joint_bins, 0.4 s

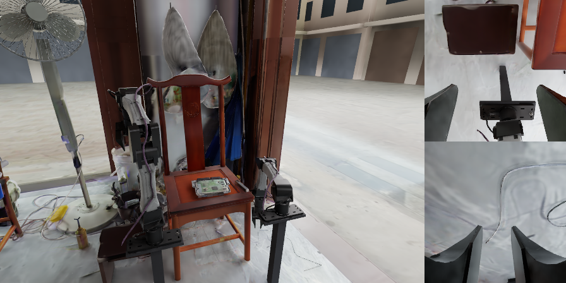R joints -16 179 96 -2 1 10, 345 -374 66, 7 -4 -100, -43 -90 1, 31. L joints 11 85 110 -88 5 9, 270 323 733, 46 -1 -89, 0 -100 1, 87. Camera -738 280 1094, 90 -28 -34, -30 -95 0

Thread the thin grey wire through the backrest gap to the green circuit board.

127 134 131 131 127 127 91 128 128 128 128 128 128 255
